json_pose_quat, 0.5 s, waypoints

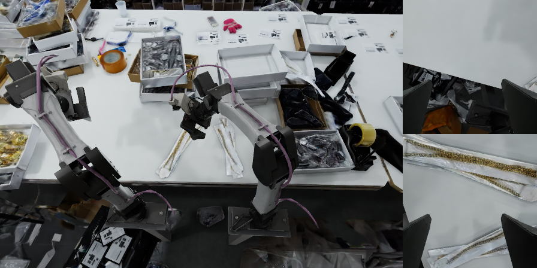R 301 29 154, 5 56 -83, 99 -14 -3, 87. L 239 429 270, 46 16 -88, 32 -95 0, 87. Camera -153 -22 878, 51 3 -86, 5 -100 0
{"right": {"position": [0.301, 0.029, 0.154], "rotation": [0.203, -0.724, -0.625, -0.210], "gripper": 0.087}, "left": {"position": [0.239, 0.429, 0.270], "rotation": [0.043, -0.955, -0.157, -0.246], "gripper": 0.087}}

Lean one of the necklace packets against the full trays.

{"right": {"position": [0.305, 0.061, 0.154], "rotation": [0.230, -0.671, -0.670, -0.219]}, "left": {"position": [0.240, 0.442, 0.271], "rotation": [0.043, -0.951, -0.163, -0.261]}}
